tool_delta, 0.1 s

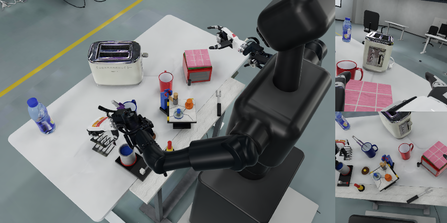R 205 908 1120, -100 1 0, -1 -24 97, 105, tips -14 68 200, -17 196 211, -23 117 143, -43 121 142, -62 127 142. L -279 1068 662, -3 100 -5, -88 -1 47, 88, tips -1 94 182, 5 204 188, 14 135 130, 34 139 128, 53 146 127. Camera 1135, 0 81 59, 100 0 0

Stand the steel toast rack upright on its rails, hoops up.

L500499509501500500507t500500500i500499500
